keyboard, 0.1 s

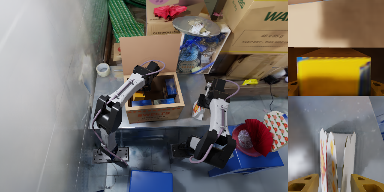R 351 800 399, 12 93 35, 95 0 -31, 31. L -36 768 496, -22 90 38, 97 21 9, 57. Camera 927, -1 87 49, 100 1 0

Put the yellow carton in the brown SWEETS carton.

R> x1 L> x5
